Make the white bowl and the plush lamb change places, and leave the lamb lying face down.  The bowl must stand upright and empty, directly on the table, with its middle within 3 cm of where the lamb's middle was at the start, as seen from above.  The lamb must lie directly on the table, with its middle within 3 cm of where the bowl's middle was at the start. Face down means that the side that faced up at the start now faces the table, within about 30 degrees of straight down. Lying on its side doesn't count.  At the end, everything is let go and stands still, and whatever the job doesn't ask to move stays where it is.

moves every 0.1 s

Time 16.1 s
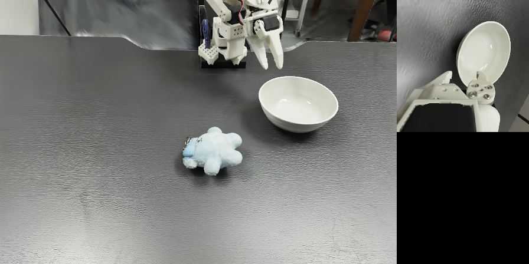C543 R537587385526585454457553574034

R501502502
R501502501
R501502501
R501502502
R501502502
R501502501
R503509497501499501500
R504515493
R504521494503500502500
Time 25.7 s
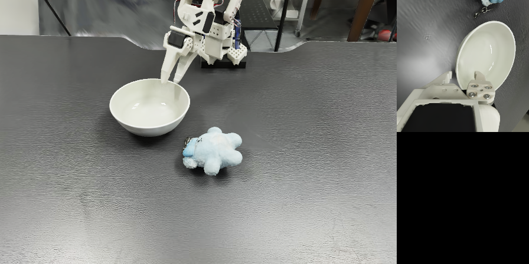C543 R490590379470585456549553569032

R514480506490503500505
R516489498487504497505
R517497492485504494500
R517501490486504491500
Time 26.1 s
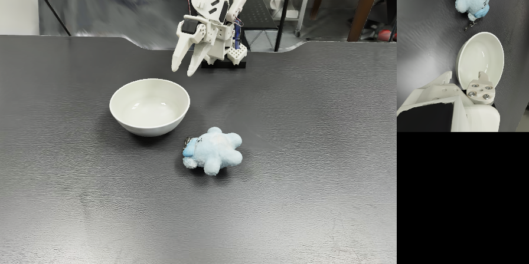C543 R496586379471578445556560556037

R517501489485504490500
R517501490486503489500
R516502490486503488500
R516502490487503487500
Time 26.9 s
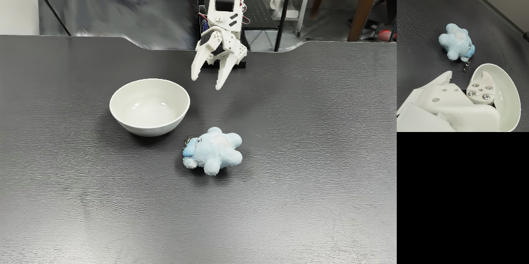C543 R507586368487554417584550519041

R506515491494506486500
R505518491495506485500
R505518491495506485500
R505518491495506484500
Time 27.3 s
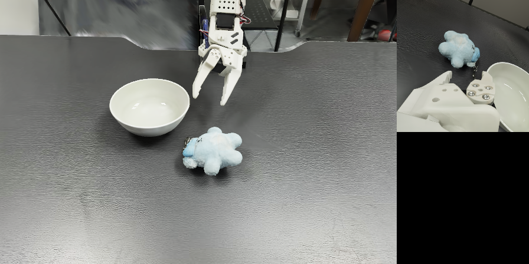C543 R508591364490546412595532506041

R505516490494505484500
R504512494497503490500
R503510496500502492500
R503506494496502491500
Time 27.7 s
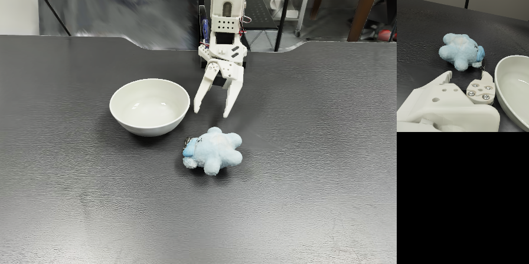C543 R509595360491541409599517498041

R503507495496502492500
R503507496498501493500
R503506496498501494500
R503505495497501493500
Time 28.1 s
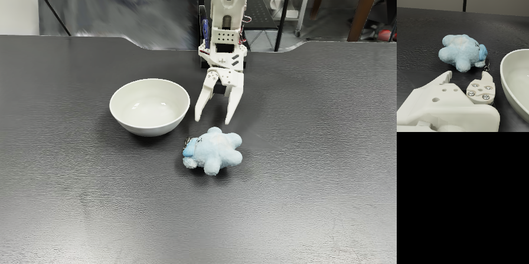C543 R510597358492537407600507494041

R503505495497501493500
R502504496498501495500
R502502498
hold
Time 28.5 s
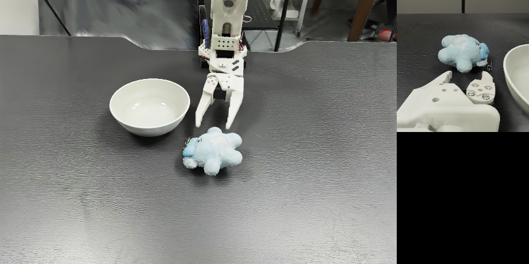C543 R510598357493535407600501493041

hold
hold
hold
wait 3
R499502491494500500500
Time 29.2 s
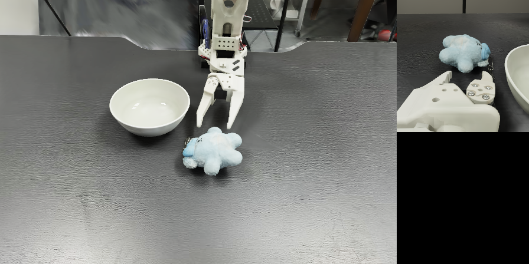C543 R510598356494533406600501493041

R498503482490500500500
R498505483493501500500
R498503486495500500500
R492501491497503500482
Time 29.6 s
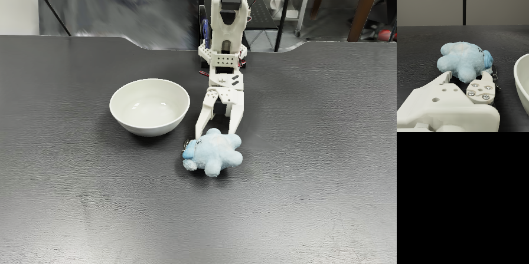C543 R510599349494523403600500493039

R487501495500505500482
R490501498501504500464
R496500500500502500473
R498499500500501500483
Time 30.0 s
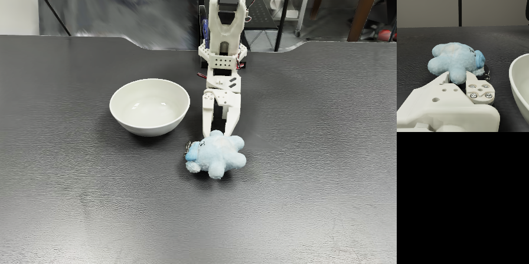C543 R508599349491522403600500491015

R498500500500501500485
R498500500500501500485
R498500500500501500485
R498491500
R498481500
R498474500
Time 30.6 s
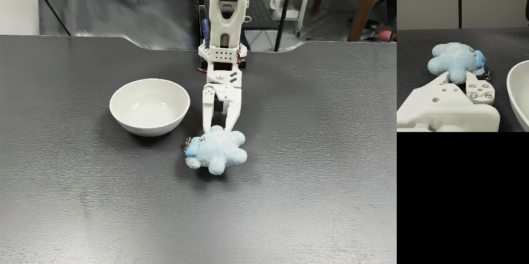C543 R508595348491523403600500491015

R498472500
R498474500
R498477500
R497486500
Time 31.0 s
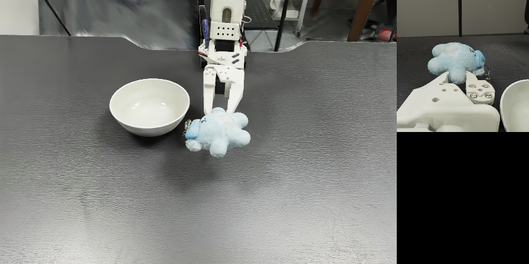C543 R508587348491523403600500491015

R497494501
R497500502
R497499501
R497499501
R497499501
R498499501
R498499501
R497499501
R497499501
R498499501
R498499501
R497499501
R497499501
R497499501
R498499501
R498499501
R497500501
R497499501
R498500501
R498499501
R497499501
R497499501
R498499501
R498499501
R497499501502495523490
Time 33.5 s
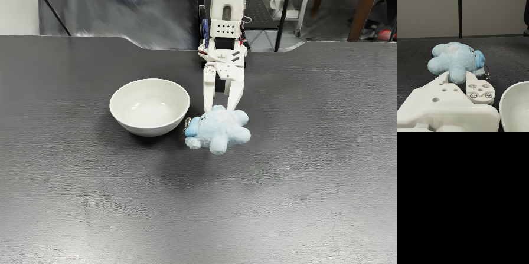C543 R508586348491523403599507492015

R497499501504490546490
R498501501505489552490
R497501501505489552490
R497501502506490551490
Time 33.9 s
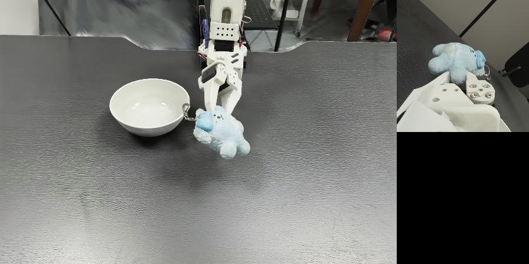C543 R509585348490522403566574510015

R497500502506490552490
R497500501506490551490
R497501501506490552490
R497500501506490552490
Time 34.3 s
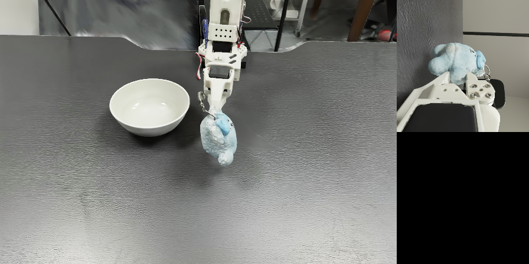C543 R509585348488522403501598522015

R497500501507490552490
R497500501507490551490
R497500501507490552490
R497500501507490552490
